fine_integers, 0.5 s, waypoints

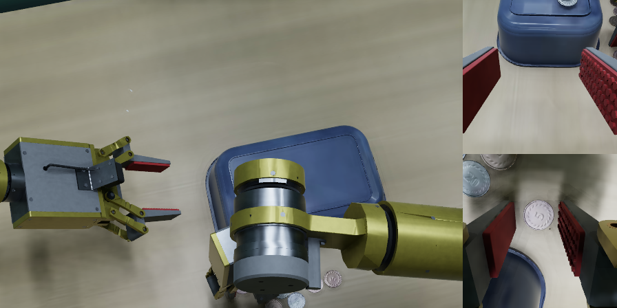R 344 5 18, -7 6 -100, -18 98 7, 32. L 466 82 103, 0 -75 -66, -100 0 0, 57. Camera 187 62 952, 34 -8 -94, -23 -97 0
34387,507,1827,2805,-30661,-1022,3224,46616,8247,10278,17171,-17237,7764,5719

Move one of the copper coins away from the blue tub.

33988,-937,5207,5552,-30384,-878,5178,46423,8325,9855,17194,-17210,7669,5676
